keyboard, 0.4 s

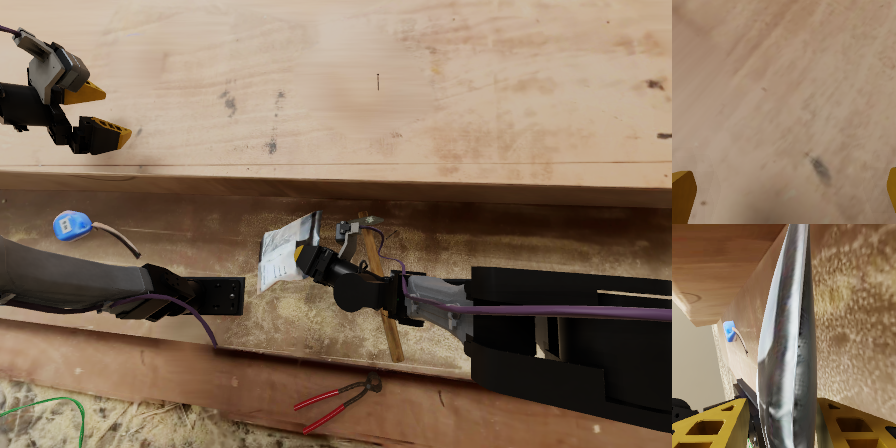R -75 548 30, -81 42 41, 39 91 -17, 30. L -419 423 281, 51 77 38, 61 -1 -79, 93. Camera 616, -1 98 17, 100 1 0

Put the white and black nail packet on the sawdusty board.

R> f5 s1 x30
